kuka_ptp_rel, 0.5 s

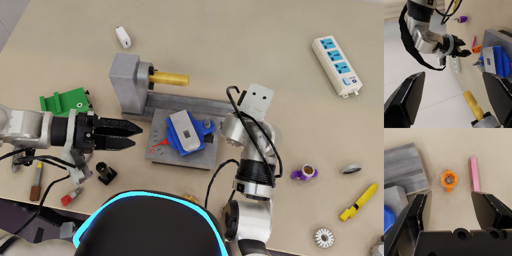R joints -66 4 -19 28 49 77 -66, 393 -65 76, 50 -10 -86, -17 -99 1, 47. L joints -62 98 -58 0 23 -63 17, 247 129 214, 33 -89 -32, 3 35 -94, 69. Camera 46 -38 710, 44 13 -89, 28 -96 0

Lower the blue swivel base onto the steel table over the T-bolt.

R: PTP_REL {A1 -4.67, A2 -6.07, A3 11.83, A4 23.49, A5 -7.53, A6 -16.11, A7 22.52}
R: GRIP(46.2)
L: GRIP(69.6)
